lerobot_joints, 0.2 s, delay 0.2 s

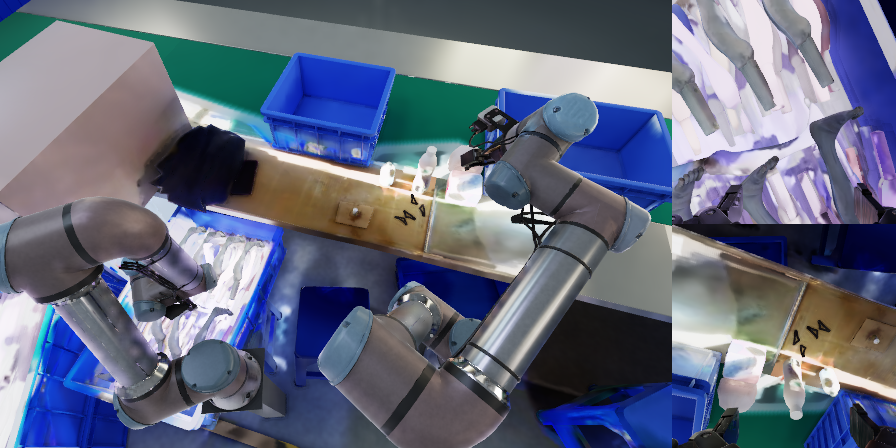R joints 44 -127 111 -94 -70 -41, 373 -371 416, 47 0 -88, 1 100 1, 87. L joints 109 -62 144 -170 -95 -117, 287 524 -113, -1 -8 -100, -68 -73 7, 88. Camera -180 22 1066, 53 -3 -85, -7 -100 -1
{"right_j1.pos": 44.1, "right_j2.pos": -126.5, "right_j3.pos": 110.6, "right_j4.pos": -94.2, "right_j5.pos": -70.3, "right_j6.pos": -41.3, "right_grip.pos": 100, "left_j1.pos": 109.4, "left_j2.pos": -62.4, "left_j3.pos": 144.2, "left_j4.pos": -169.9, "left_j5.pos": -94.9, "left_j6.pos": -117.4, "left_grip.pos": 100}

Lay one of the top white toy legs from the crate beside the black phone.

{"right_j1.pos": 44.1, "right_j2.pos": -126.5, "right_j3.pos": 110.6, "right_j4.pos": -94.2, "right_j5.pos": -70.3, "right_j6.pos": -41.3, "right_grip.pos": 100, "left_j1.pos": 116.0, "left_j2.pos": -51.4, "left_j3.pos": 149.7, "left_j4.pos": -181.8, "left_j5.pos": -97.4, "left_j6.pos": -135.1, "left_grip.pos": 100}
